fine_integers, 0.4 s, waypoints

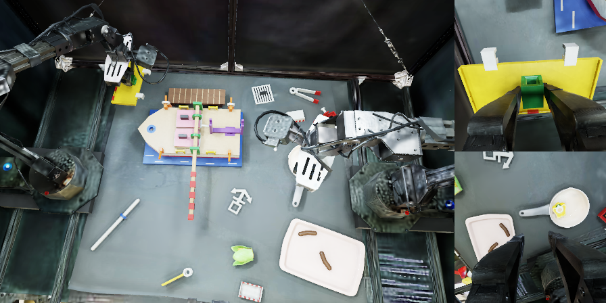R 6 -177 262, 5 11 -99, 94 -34 1, 28. L 310 311 108, 0 -7 -100, -100 8 -1, 24. Camera -208 -18 899, 35 2 -94, 6 -100 0
595,-17684,26161,-25167,-17604,-1595,2754,30983,31078,10778,21033,-22732,779,2391

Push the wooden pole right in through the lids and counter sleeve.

-3343,-4730,25035,-28764,-11546,-2213,2832,31680,24315,15539,15507,-27238,842,1190
